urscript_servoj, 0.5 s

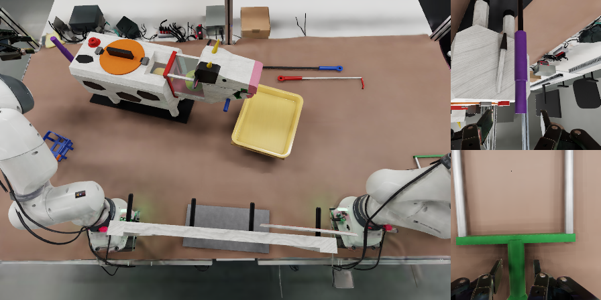R joints -37 17 -36 -149 35 159 -104, 86 -951 20, 0 0 -100, 2 -100 0, 39. L joints 14 41 47 -73 -81 65 -57, 624 794 368, 38 -82 -42, 91 42 1, 59. Camera -85 10 1040, 35 2 -94, 0 -100 -2
servoj([-0.6397, 0.3028, -0.6345, -2.5932, 0.6044, 2.7709, -1.8238]) # right
rq_move(138) # right
servoj([0.2476, 0.7171, 0.8153, -1.2778, -1.4209, 1.1343, -1.0003]) # left
rq_move(76) # left

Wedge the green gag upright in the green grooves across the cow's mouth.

servoj([-0.6405, 0.3004, -0.6317, -2.6011, 0.6102, 2.7834, -1.8265]) # right
rq_move(254) # right
servoj([0.1759, 0.6571, 0.8384, -1.3424, -1.3572, 1.1509, -0.9256]) # left
rq_move(77) # left
